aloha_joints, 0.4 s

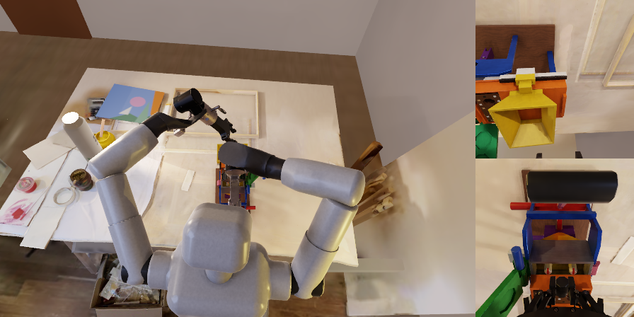R joints 147 13 -124 -104 26 -23 59, 364 -9 196, 27 3 -96, -9 100 0, 16. L joints -124 23 114 -66 108 -38 62, 518 4 277, 14 -56 -82, 99 13 8, 46. Camera -195 -36 1152, 57 1 -82, 6 -100 3
[-2.164, 0.406, 1.981, -1.148, 1.882, -0.663, 1.079, 0.65, 2.571, 0.224, -2.158, -1.813, 0.456, -0.408, 1.030, 0.22]

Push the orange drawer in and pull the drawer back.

[-2.164, 0.406, 1.981, -1.148, 1.882, -0.663, 1.079, 0.66, 2.595, 0.240, -2.147, -1.860, 0.475, -0.388, 1.031, 0.06]
